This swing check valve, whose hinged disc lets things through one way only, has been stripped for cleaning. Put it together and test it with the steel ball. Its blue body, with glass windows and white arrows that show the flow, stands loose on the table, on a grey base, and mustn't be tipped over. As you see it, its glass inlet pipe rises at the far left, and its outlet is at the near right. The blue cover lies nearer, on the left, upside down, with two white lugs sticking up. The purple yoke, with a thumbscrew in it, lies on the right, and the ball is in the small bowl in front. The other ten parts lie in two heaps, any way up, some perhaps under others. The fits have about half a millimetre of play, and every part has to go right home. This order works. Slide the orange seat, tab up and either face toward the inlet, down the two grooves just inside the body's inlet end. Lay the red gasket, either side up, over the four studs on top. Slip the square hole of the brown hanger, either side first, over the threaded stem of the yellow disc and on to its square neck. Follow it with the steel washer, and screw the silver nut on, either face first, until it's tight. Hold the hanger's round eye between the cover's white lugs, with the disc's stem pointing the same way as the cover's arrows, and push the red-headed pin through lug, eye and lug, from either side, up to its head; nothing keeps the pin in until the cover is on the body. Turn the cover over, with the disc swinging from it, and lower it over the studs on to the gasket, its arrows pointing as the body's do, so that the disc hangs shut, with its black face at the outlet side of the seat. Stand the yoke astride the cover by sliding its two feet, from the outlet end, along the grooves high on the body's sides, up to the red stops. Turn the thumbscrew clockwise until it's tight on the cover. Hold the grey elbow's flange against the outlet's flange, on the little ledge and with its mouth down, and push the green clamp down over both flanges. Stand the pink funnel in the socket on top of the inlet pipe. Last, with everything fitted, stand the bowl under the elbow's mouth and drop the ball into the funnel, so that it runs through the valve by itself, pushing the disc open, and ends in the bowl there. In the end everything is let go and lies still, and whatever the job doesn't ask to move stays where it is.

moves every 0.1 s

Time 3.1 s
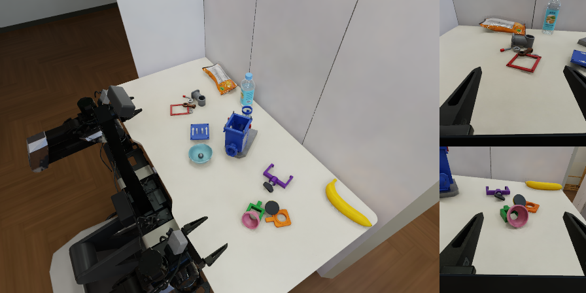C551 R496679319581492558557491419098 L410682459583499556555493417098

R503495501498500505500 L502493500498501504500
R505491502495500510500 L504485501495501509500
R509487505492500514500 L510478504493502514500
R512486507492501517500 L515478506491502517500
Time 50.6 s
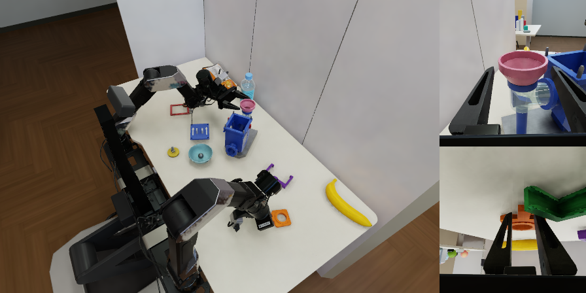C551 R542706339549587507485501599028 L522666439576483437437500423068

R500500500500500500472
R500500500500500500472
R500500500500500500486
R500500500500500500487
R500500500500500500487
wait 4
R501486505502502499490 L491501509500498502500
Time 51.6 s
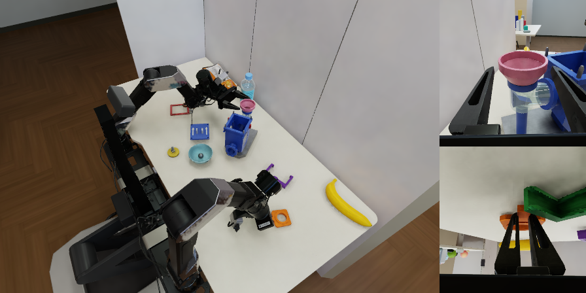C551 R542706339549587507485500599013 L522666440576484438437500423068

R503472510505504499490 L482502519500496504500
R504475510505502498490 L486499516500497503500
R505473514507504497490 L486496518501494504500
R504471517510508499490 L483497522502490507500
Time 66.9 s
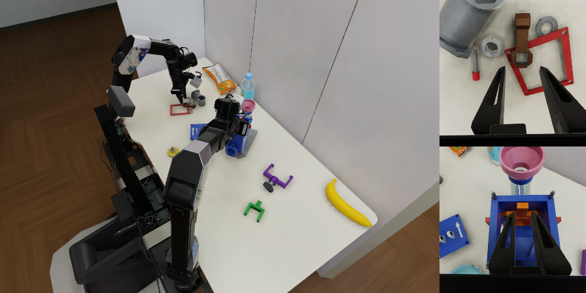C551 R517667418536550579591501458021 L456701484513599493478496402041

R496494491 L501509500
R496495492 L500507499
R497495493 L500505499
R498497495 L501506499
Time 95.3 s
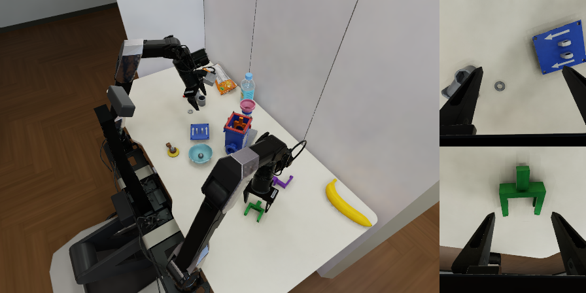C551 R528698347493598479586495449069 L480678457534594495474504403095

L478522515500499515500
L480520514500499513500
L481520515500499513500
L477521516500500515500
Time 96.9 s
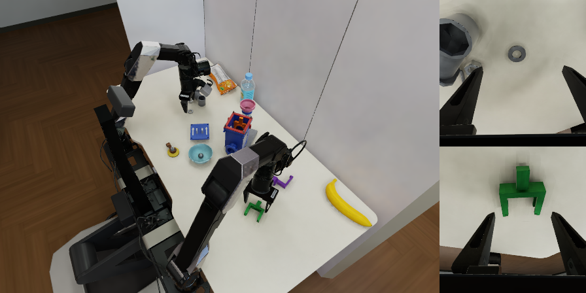C551 R528698347493598479586495449069 L464698473500600499475499403095

L500504504
L500502502
L500500501
hold
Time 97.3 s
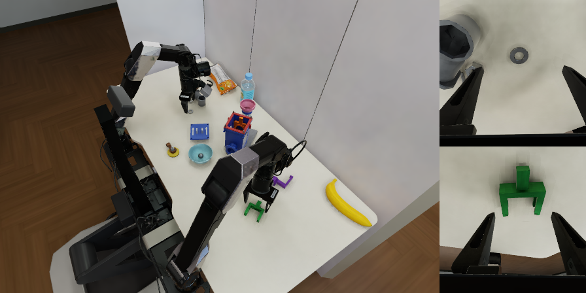C551 R528698347493598479586495449069 L464699473500600499475499403095

L500504501500499500460
L500508502501499500460
L499511502500499500460
L499511501499499500478
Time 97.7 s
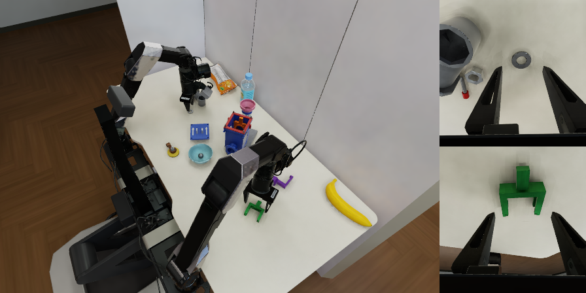C551 R528698347493598479586495449069 L464702474500600500475500403045

L499510501500499500491
L499509500
L499508500
L500504500
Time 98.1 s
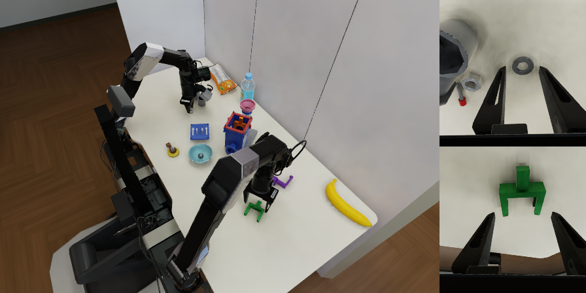C551 R528698347493598479586495449069 L464705474500600500475500403040

L500504500
L500507500
L499508500
L499506500
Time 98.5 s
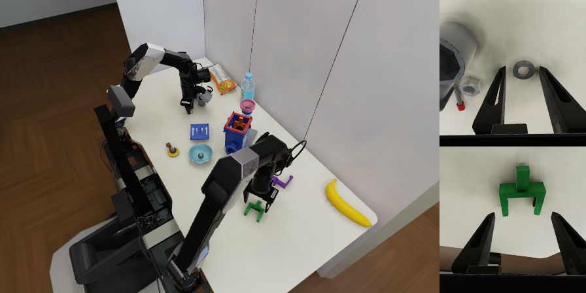C551 R528698347493598479586495449069 L464707474501600500475500403040

L500503500
hold
hold
hold
L500500500499500500460
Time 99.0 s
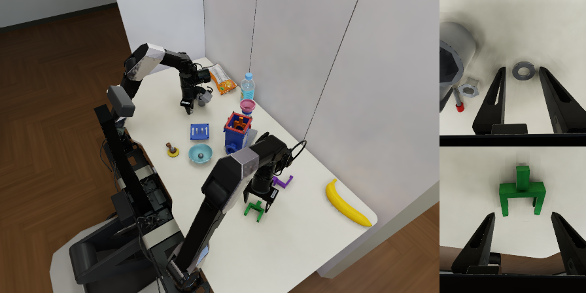C551 R528698347493598479586495449069 L464708474501600500475500403033

L500500500499500500460
L499501500500500501475
L499501500500500501475
L499501499499500501475
hold
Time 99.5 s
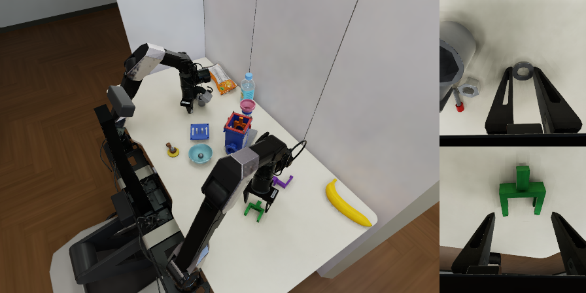C551 R528698347493598479586495449069 L464708474500600500475500403025

hold
hold
hold
L502490492
L504479483
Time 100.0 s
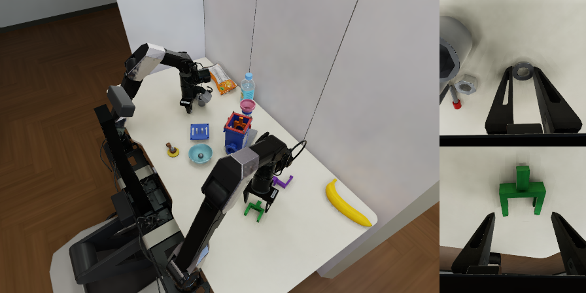C551 R528698347493598479586495449069 L463706472498600499477498403025

L506477473501500498490
L506481466
L504483468
L502485468
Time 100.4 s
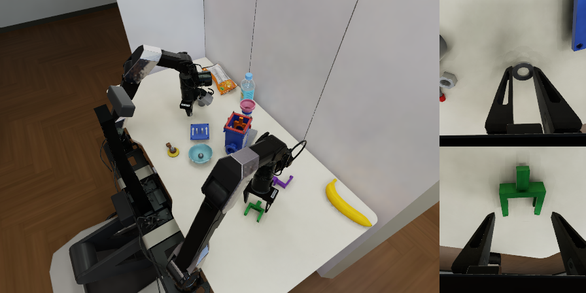C551 R528698347493598479586495449069 L465701461498600499478499402025

L501486465500500498490
L500487465
L497489465501501499490
L495490464
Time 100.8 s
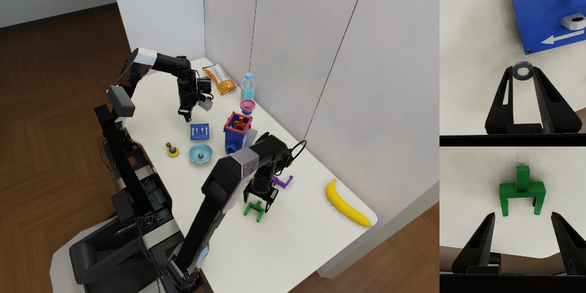C551 R528698347493598479586495449069 L465698450499600499480499402025

L495490466500501499490
L492490466
L491491465500500499490
L490492466
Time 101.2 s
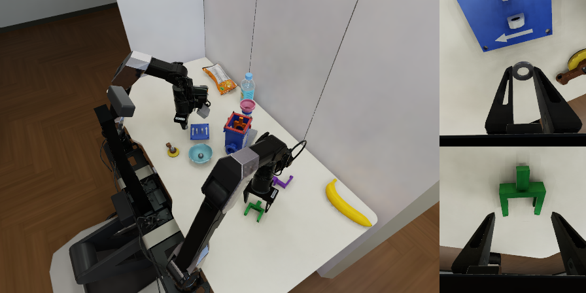C551 R528698347493598479586495449069 L462695435498600500481499402025

L488493466500500499490
L486493465
L486493467
L487496472
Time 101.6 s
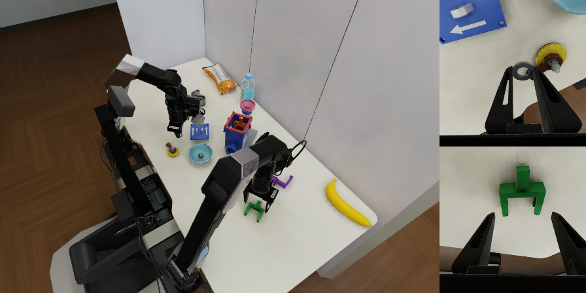C551 R528698347493598479586495449069 L457694422498600500482500402025

L488498477500500499490
L490499481
L492499485
L494498488
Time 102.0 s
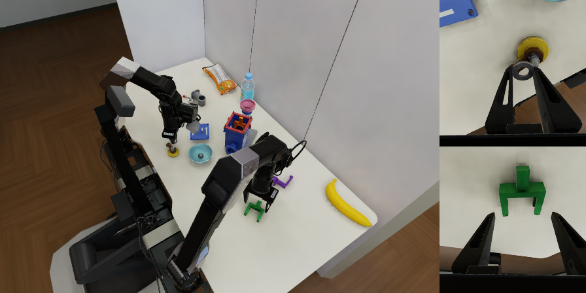C551 R528698347493598479586495449069 L453694416497600501483500401025

L496500491
L497502493
L497503494
L497503494
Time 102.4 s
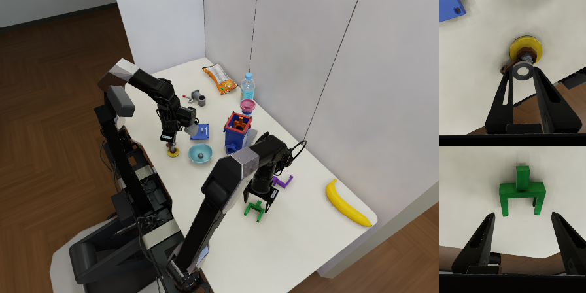C551 R528698347493598479586495449069 L452696414498600501483500402025

L497503494
L497503495
L498500496
L499498498
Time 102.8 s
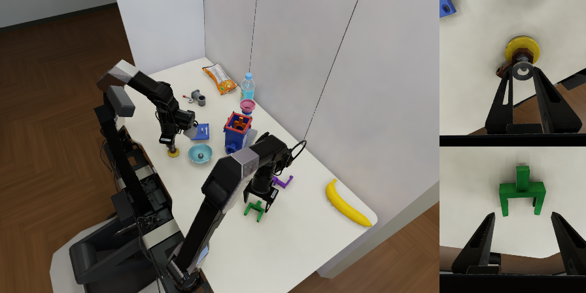C551 R528698347493598479586495449069 L451698412497600501483500402025

L500497498
L500497499
L500497499
L501497499
L501498499
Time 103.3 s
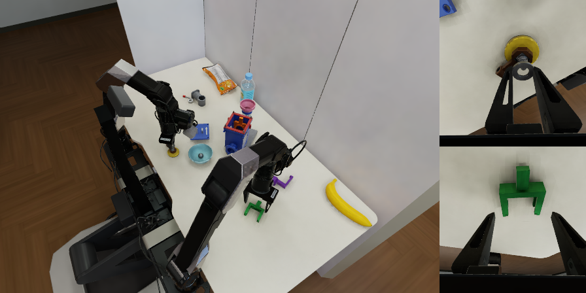C551 R528698347493598479586495449069 L451697412498600500482500402025

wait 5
L500505500
L500509500
L499508500
L499507500
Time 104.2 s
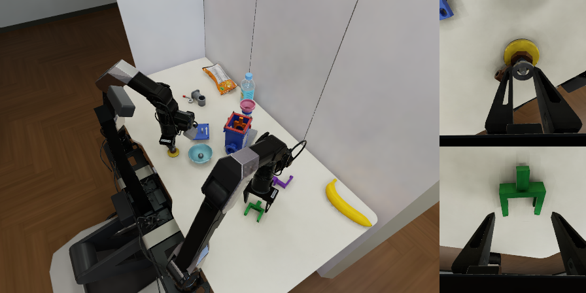C551 R528698347493598479586495449069 L451699412499600500482500402025

L500507500
L499508500
L499509500
L499507500
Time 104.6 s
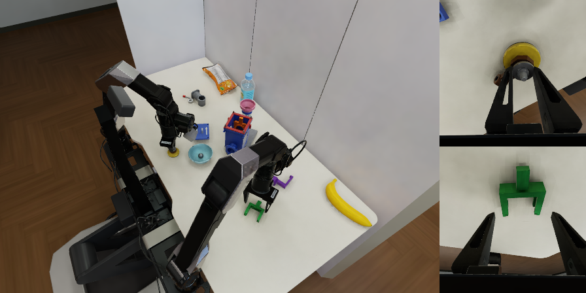C551 R528698347493598479586495449069 L451702412500600500482500402025

L499504501
L500502501
hold
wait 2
L500501500501499501514
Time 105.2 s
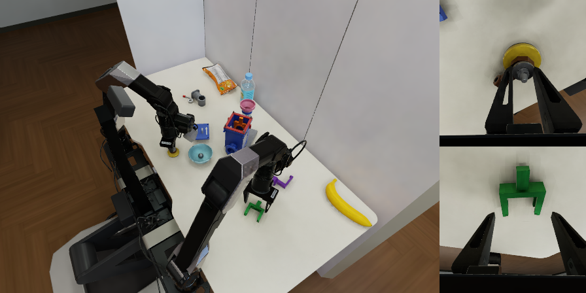C551 R528698347493598479586495449069 L451702412499600500483500402026

L500501500501499501509
L499501501500500501506
hold
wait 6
L501488500
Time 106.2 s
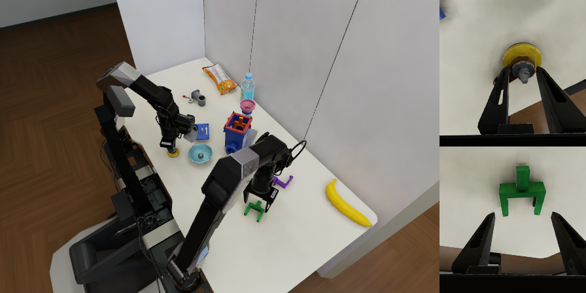C551 R528698347493598479586495449069 L451702412498600500483500402034

L501476501
L508467505496500498500
L513464510492500497500
L520466524490495496500
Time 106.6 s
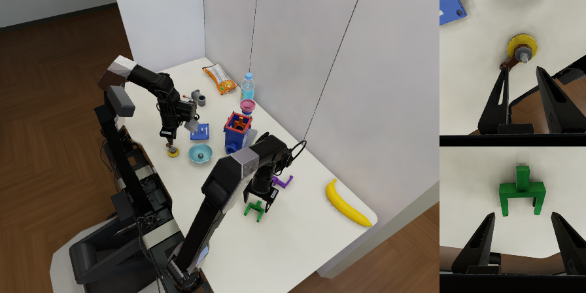C551 R528698347493598479586495449069 L454690414499600493481493402034

L524469535489491496500
L521481540492487497500
L518491539495486499500
L513496535496488501500
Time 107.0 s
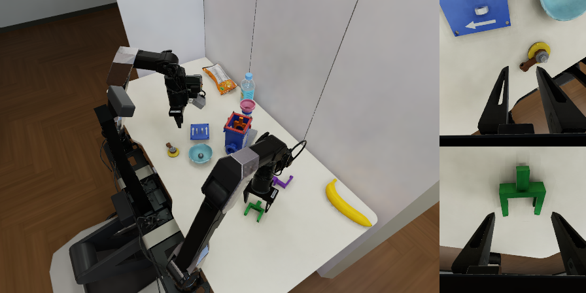C551 R528698347493598479586495449069 L461682428505598482496483402034

L513500535498487501500
L511503537500485501500
L509504532500487502500
L507505532500486502500
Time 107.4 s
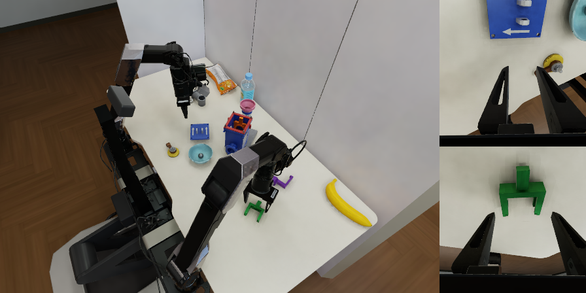C551 R528698347493598479586495449069 L465682440507598482511481402034

L506508535501485503500
L505507532501487503500
L504508532502487503500
L503510535502486503500
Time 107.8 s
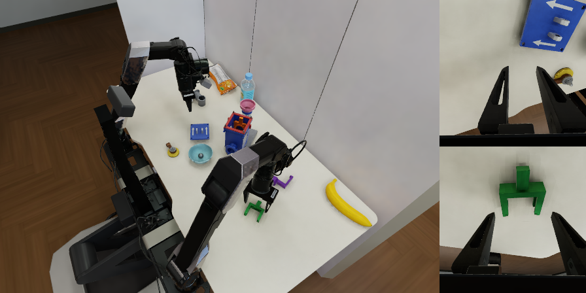C551 R528698347493598479586495449069 L467684452507599485529483406034

L502509531502488503500
L501510532502487503500
L499511534502486504500
L499511532502488504500
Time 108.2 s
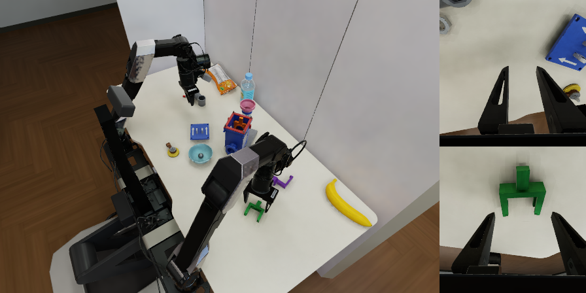C551 R528698347493598479586495449069 L467688466506599489547488413034

L498512532503488503500
L497513534503487503500
L497511534503488503500
L496512531503489503500
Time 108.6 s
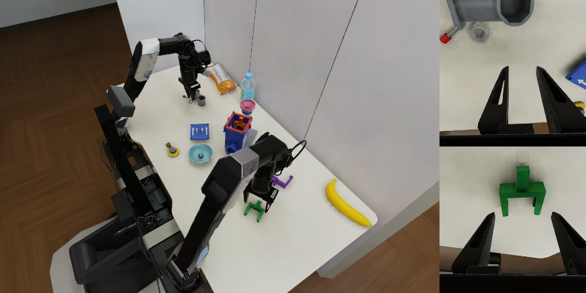C551 R528698347493598479586495449069 L466691477504600494559493420034

L495512526503491502500
L496510522502492502500
L496508517501493502500
L497507514501495502500
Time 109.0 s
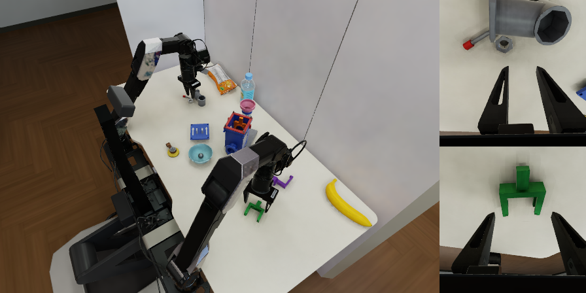C551 R528698347493598479586495449069 L464695486501600497568497427034

L498507511501497501500
L498507508501497501500
L498507507501497501500
L498507507
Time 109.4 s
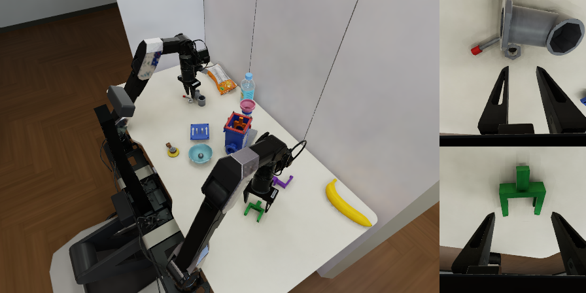C551 R528698347493598479586495449069 L464697489501600498570498429034

L498507507501498501500
L497507507501497501500
L498506505
L498503503
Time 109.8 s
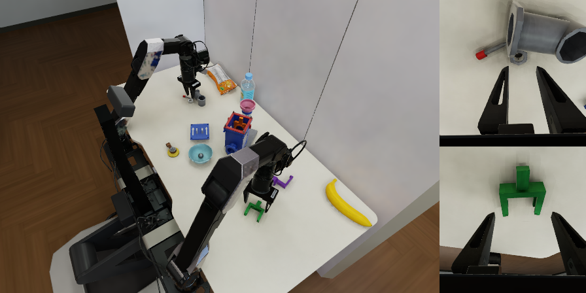C551 R528698347493598479586495449069 L463699491501600499572499430034

L499501502
hold
hold
hold
hold
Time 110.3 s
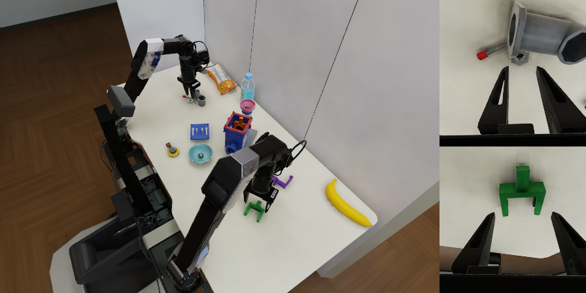C551 R528698347493598479586495449069 L463699491500600499572499431034

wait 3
L500507500
L499513501
L498511500
L499508500
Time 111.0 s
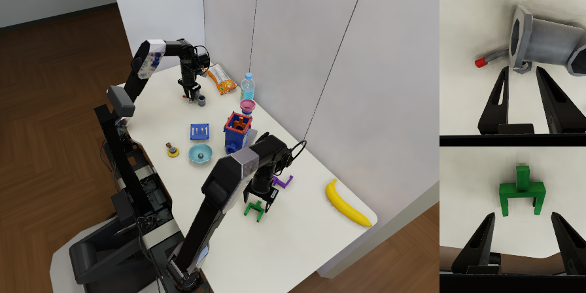C551 R528698347493598479586495449069 L463704491499600499573500431034

L500506501
L500505501
L500502500
L500503500
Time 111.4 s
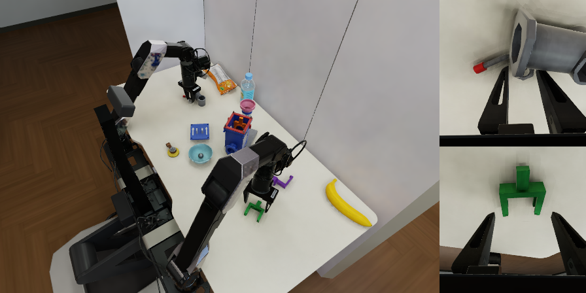C551 R528698347493598479586495449069 L463706492499600499573500431034

L500504500
L500505499
L500502500
hold
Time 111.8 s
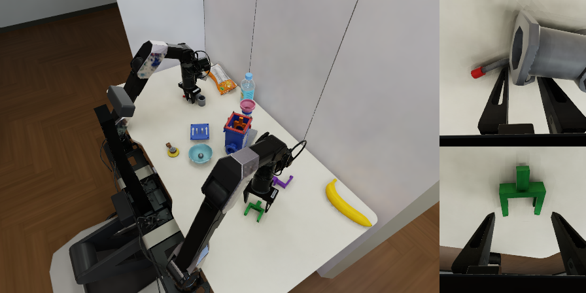C551 R528698347493598479586495449069 L463708491499600499573500431034

hold
hold
hold
hold
hold
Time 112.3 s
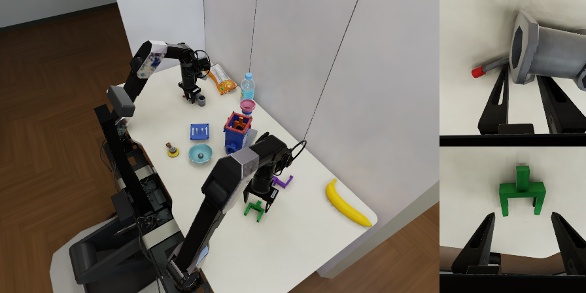C551 R528698347493598479586495449069 L463708492500600499573499431034

hold
hold
L500500500500499500466
L500500500500499500466
L500500500500500500478
